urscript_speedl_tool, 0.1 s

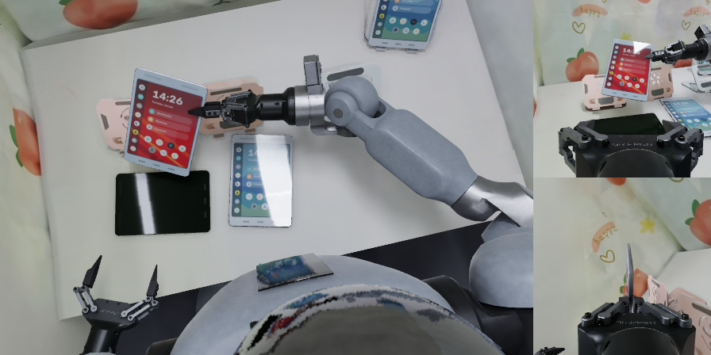R -136 839 285, -100 10 -1, 6 74 67, 7. L -250 865 10, 15 34 93, 99 0 -16, 102. Camera 1005, 0 98 18, 100 0 0

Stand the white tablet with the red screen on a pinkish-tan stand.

speedl(in_tool([0.092, 0.044, 0.112, 0.07, -0.41, -0.24]), a=5) # right
rq_move(255) # right
speedl(in_tool([0.000, 0.000, 0.000, 0.00, 0.00, 0.00]), a=5) # left
rq_move(0) # left
